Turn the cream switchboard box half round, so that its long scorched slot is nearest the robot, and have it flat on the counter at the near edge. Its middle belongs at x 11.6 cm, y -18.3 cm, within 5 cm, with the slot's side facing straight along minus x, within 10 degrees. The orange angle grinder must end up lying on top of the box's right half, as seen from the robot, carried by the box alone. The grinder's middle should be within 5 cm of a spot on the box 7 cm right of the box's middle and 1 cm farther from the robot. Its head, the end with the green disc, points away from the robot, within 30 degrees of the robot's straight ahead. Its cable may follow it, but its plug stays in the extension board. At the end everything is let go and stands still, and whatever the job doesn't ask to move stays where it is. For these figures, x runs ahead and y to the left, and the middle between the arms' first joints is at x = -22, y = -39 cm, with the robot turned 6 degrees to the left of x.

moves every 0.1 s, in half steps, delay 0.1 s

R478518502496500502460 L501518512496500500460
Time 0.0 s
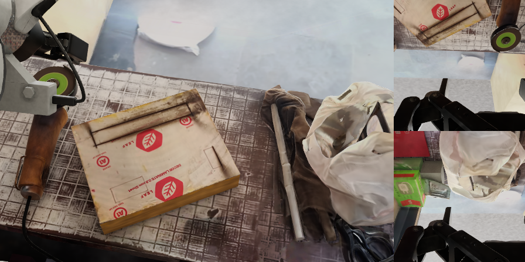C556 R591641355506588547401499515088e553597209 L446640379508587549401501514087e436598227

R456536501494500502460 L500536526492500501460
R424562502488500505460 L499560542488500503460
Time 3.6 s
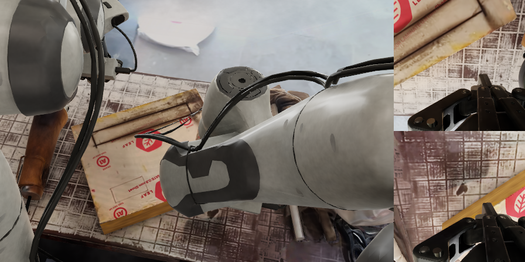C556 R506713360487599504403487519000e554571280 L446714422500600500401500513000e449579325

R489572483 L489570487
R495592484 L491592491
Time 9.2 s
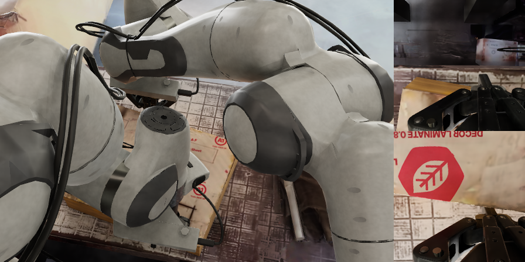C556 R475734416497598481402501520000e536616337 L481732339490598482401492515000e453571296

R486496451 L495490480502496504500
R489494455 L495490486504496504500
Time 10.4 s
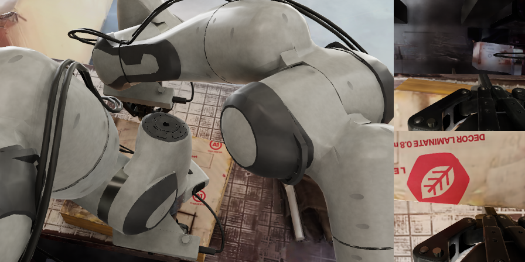C556 R473733409498598479402502520000e535613335 L480731335488598482401490514000e452570292

R500504502 L502502506
R498504502 L502502506
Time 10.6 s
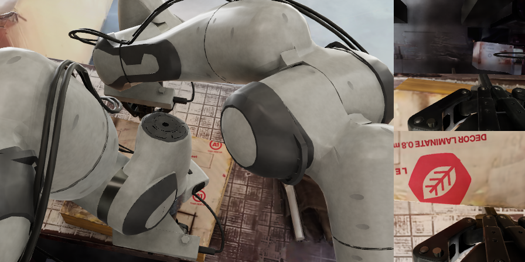C556 R473733409498598479402502520000e535613335 L480731335488598482401490514000e451570291

R498502504 L502502506
R498502504 L502502506
R498502504 L502502506
R498502504 L502502506
R498502504 L502502506
R498502504 L502502506
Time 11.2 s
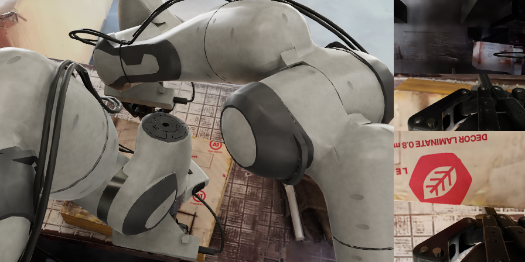C556 R474733409498598479402502520000e535613335 L480731335488598483401490514000e451570291

R501496514 L499500492
R504492526 L494496478
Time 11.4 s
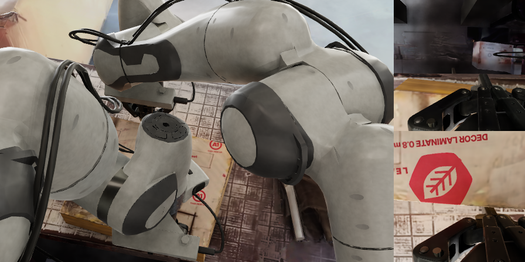C556 R474733409498598479402502519000e535613335 L480731335488598483402490514000e451570291

R504454530 L489460481
R504418532 L483422483
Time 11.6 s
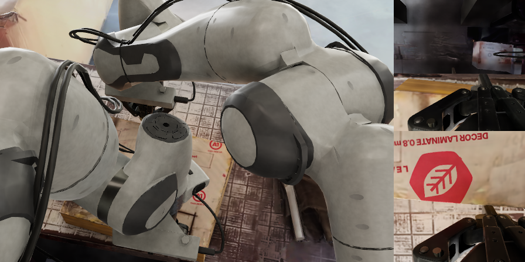C556 R474732410498598479402502519000e535613335 L480730335487598483402490514000e451570290

R510374527500500500540 L455394511502498498540
R518340523502500500540 L425378540506500496540e490536282
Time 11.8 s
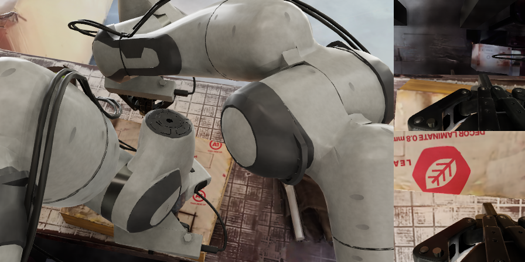C556 R474728412498598479402502519002e536612334 L480727335487597481402489514001e451570285

R545322511506500498540 L389400572510498493540e506532337
R570318501508500497540 L370426592514496493540
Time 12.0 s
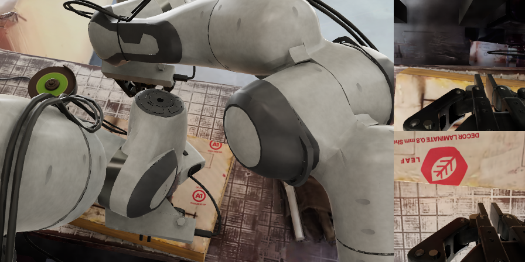C556 R474717414498598481402502519017e537608332 L476718340488598483401490513015e450572273

R607338482508502497540 L367454600512496493540
R638362464508502497540 L367470600508496493540
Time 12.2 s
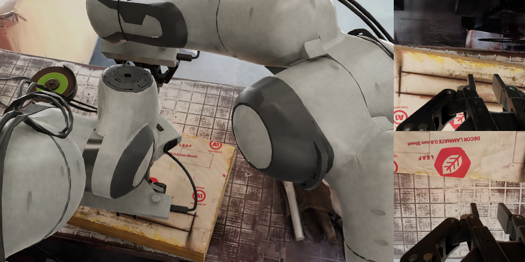C556 R477704416498599483402501518035e539602328 L466712349489599489401491510032e451573265

R664394446508502497540 L374480610507498491540
R680416433510500497539 L378486615507498489540
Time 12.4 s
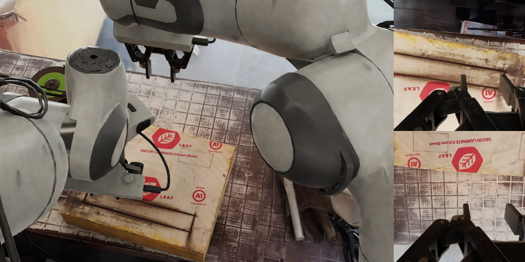C556 R483695416498599485402501519048e542596325 L458709355490599492401491508045e453574265

R685430426512500499530 L380492619507498489534
R683438426514500499522 L383498621505498490525
